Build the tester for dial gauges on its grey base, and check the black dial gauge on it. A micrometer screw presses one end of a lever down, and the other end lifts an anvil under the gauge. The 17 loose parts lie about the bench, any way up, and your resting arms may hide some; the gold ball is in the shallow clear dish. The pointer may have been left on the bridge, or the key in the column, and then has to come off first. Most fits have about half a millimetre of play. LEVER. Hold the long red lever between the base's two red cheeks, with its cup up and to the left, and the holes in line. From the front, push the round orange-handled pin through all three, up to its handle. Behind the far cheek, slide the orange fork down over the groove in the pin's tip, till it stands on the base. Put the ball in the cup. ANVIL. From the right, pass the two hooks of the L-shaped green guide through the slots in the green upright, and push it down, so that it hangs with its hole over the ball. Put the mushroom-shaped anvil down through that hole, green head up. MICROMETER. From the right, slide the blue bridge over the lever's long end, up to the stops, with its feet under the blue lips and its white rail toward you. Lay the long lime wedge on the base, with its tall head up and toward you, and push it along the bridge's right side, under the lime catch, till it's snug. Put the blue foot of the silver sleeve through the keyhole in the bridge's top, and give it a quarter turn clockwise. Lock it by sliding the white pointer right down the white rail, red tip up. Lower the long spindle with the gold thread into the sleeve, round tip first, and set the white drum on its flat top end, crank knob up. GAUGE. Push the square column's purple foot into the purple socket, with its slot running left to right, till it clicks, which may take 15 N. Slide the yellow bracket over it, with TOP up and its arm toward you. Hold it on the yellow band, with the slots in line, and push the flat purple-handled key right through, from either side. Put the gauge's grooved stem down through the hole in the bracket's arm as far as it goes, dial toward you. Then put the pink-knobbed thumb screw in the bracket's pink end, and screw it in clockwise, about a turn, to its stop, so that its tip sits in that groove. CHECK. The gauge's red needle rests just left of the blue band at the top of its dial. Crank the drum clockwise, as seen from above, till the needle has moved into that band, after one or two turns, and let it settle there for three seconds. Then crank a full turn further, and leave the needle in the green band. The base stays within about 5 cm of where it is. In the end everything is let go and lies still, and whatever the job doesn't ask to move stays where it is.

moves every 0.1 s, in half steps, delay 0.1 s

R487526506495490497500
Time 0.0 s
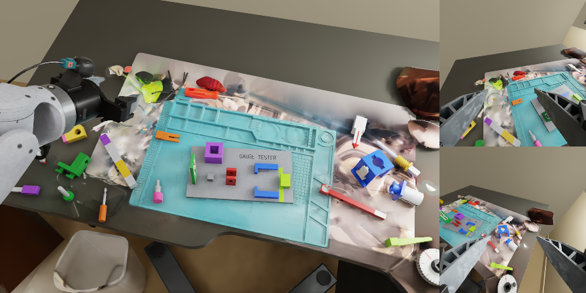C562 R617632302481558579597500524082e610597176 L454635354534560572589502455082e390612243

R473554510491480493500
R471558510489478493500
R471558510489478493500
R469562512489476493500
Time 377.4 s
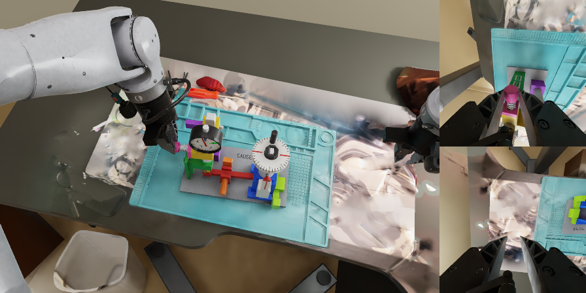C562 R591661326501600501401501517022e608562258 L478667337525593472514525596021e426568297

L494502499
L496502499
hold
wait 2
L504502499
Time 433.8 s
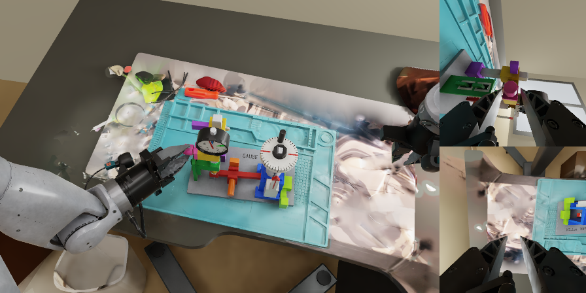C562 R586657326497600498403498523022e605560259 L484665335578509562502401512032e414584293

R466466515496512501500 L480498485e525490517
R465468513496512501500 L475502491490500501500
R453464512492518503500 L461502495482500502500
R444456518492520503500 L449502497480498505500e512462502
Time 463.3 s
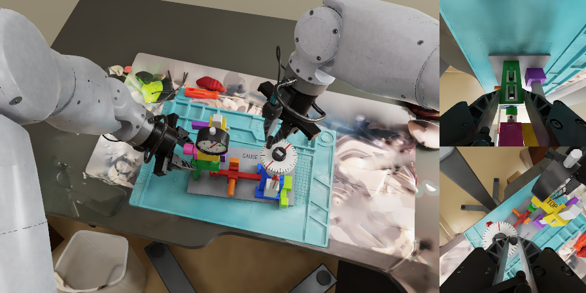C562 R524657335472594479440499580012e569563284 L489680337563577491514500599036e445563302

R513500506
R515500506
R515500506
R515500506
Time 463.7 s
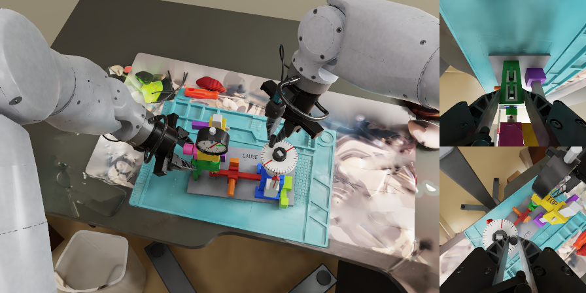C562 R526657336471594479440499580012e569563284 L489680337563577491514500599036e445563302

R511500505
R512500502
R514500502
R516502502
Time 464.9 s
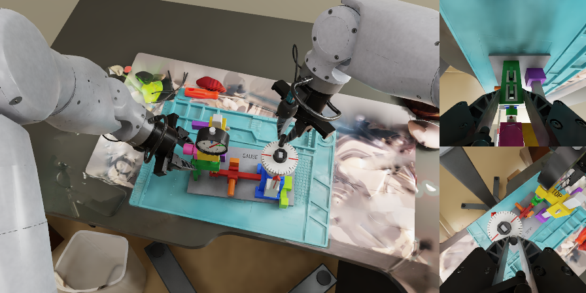C562 R531657336471594480440499580012e572563284 L489680337563577491514500599036e445563302

R512500496
R509500495
R509500493
R511500490
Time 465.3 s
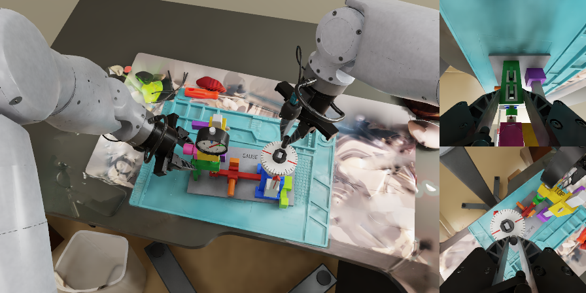C562 R533657335471594480440499580012e573562283 L489680337563577491514500599036e445563302

R513500490
R513500490
R509500493
R507500493
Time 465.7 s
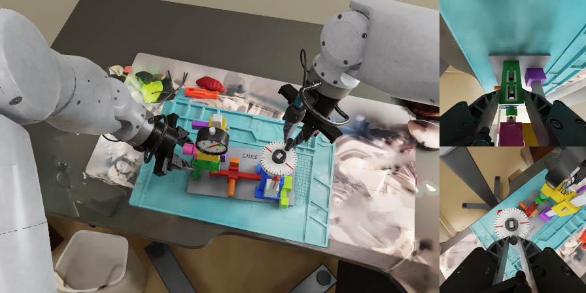C562 R534657334471594480440499580012e575561282 L489680337563577491514500599036e445563302

R507500491
R507500489
R507500489
R507500489
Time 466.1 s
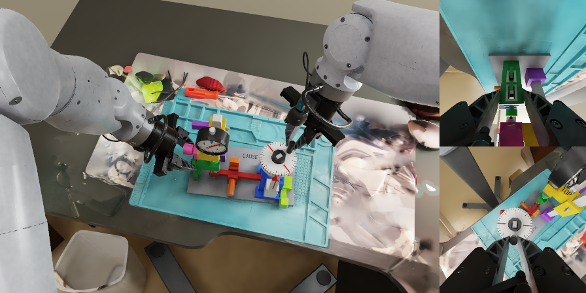C562 R535657332472594480440499580012e576560281 L489680337563577491514500599036e445563302

R505500491
R503500490
R503500490
R502500488
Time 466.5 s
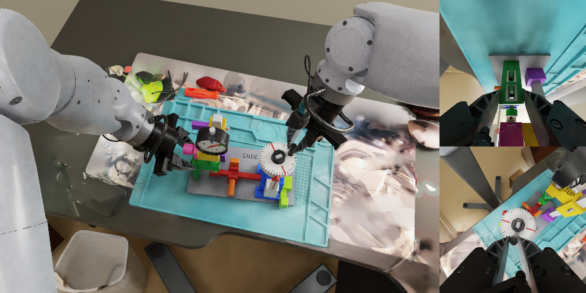C562 R535657331472594480440499580012e577559280 L489680337563577491514500599036e445563302

R502500488
R500500486
R501500490
R499500490
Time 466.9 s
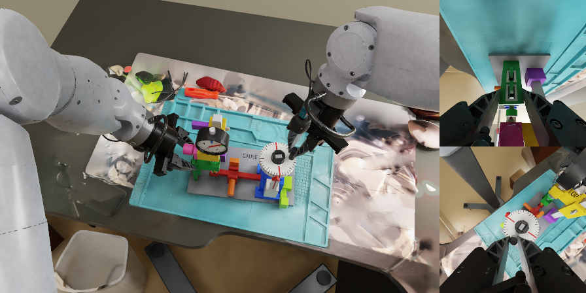C562 R536658329472594480440499580012e577558280 L489680337563577491514500599036e445563302

R497500490
R496500488
R496500488
R496500488
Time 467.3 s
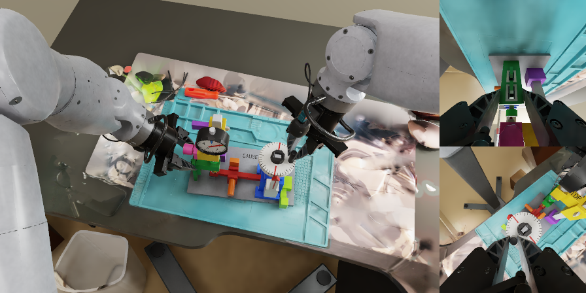C562 R535658327472594480440499580012e578557279 L489680337563577491514500599036e445563302

R497500492
R497498496
hold
Re508504499
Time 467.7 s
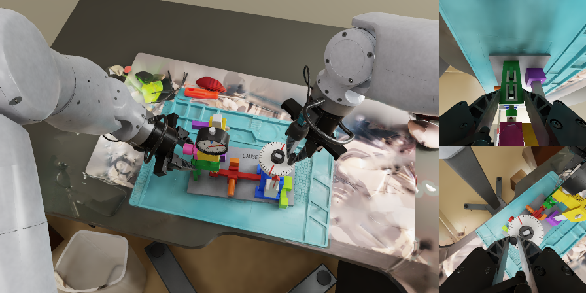C562 R535658326472594480440499580012e578557279 L489680337563577491514500599036e445563302

Re508504499
hold
hold
hold
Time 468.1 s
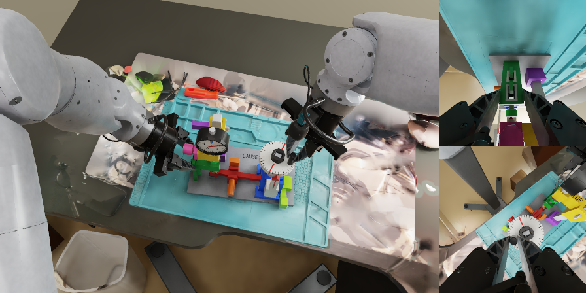C562 R535658326472594480440499580012e579557279 L489680337563577491514500599036e445563302

R500504500
R500508500
R500506500500500500514
R502502502500500500512
R502500502500500500510
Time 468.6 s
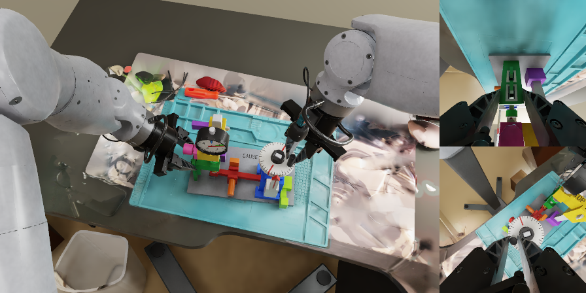C562 R534658326472594480440499580022e579558279 L489680337563577491514500599036e445563302

hold
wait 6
R505486503 L500500500500500500515
R507472505 L500500500500500500515
R512450513 L500500500500500500513
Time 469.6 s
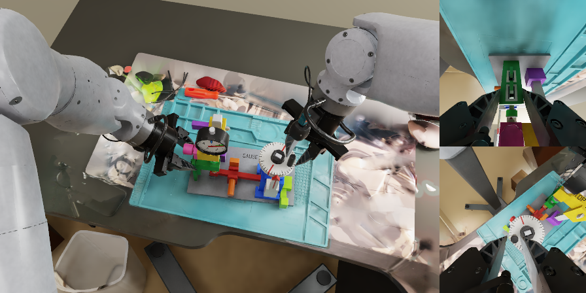C562 R536656326472594479440500580023e579557278 L489680337563577491514500599047e445563302

R516438516
R519432520 L492488501
R517432520 L482476502
R510458513 L468466504
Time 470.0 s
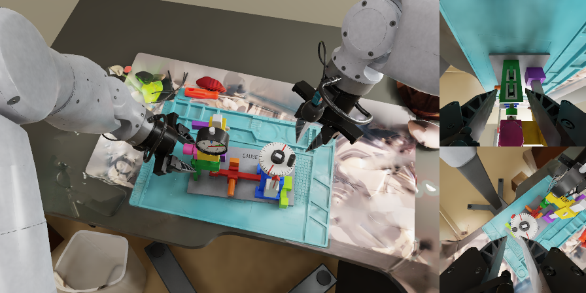C562 R539644329472594479440500580023e580554276 L488677337563577491514500599049e444562301

R503484508 L466464503
L468466502
L480480501
L484484500
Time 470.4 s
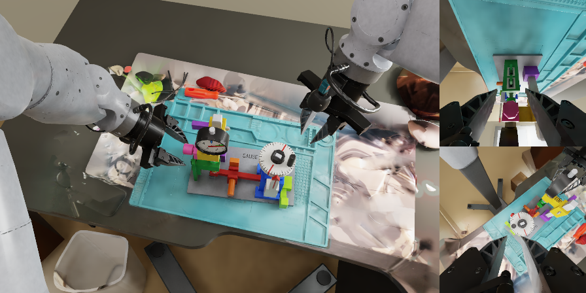C562 R540642330472594479440500580023e581553275 L483672338564577492513499599049e441558298

L484484498
L482484500
L486488500
L488490500
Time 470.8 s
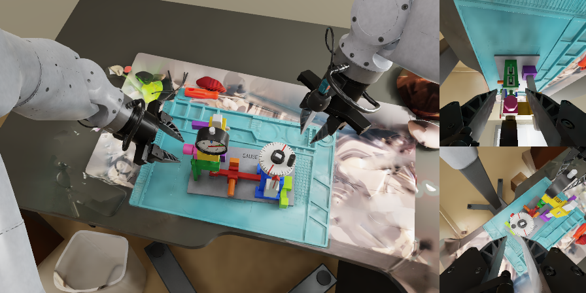C562 R540642330472594480440499580023e581553275 L480669338564577492514500599049e439556297

L488490500
L488490500
L490490499
Re490492499 L490492499
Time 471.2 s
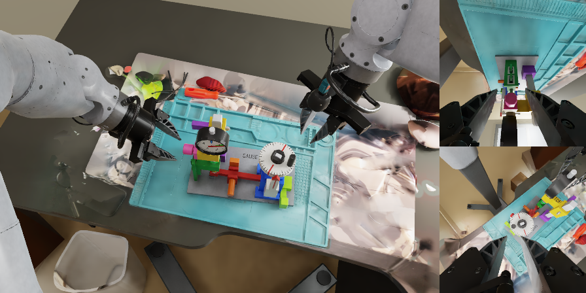C562 R540642330472594480440499580023e580553275 L479667338563577492514500599049e438555296

Re488490500 L492494499
L494498499
L496500499
L496500499
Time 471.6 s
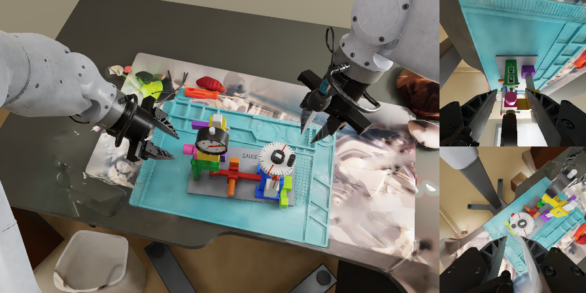C562 R540642330472594480440500580023e579552275 L478666338563577492514500599049e438555296

L496500499
hold
hold
hold
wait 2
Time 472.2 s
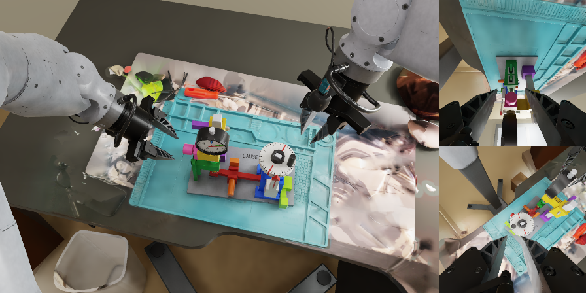C562 R540642330472594480440499580023e579552275 L478666338563577492514500599049e438555296

hold
hold
hold
hold
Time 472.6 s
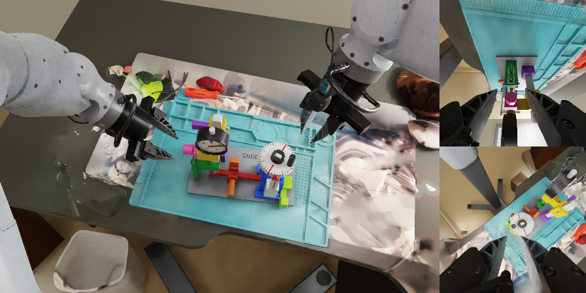C562 R540642330472594480440499580023e579552275 L478666338563577492514500599049e438555296

hold
hold
hold
hold
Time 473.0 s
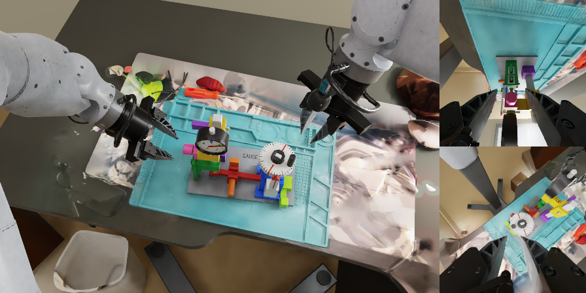C562 R540642330472594480440499580023e579552275 L478666338563577491514500599049e438555296

hold
hold
hold
hold
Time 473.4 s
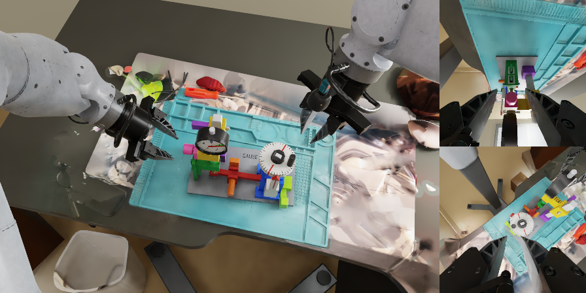C562 R540642330472594480440499580023e579552275 L478666338563577491514500599049e438555296

done
